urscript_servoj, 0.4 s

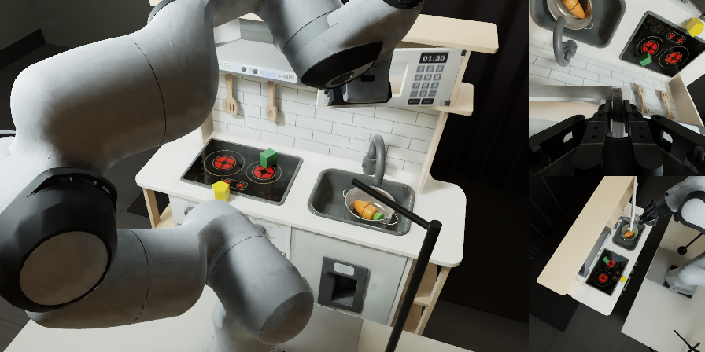R joints -34 -57 8 -153 42 114 70, 367 -42 391, 56 28 -78, -43 90 2, 13. Camera -378 -174 822, 71 26 -66, 35 -94 0
servoj([-0.5931, -1.0015, 0.1418, -2.6637, 0.7333, 1.9949, 1.2265])
rq_move(215)

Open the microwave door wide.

servoj([-0.5127, -0.8532, -0.2900, -2.5131, 0.4636, 1.6516, 0.6848])
rq_move(254)
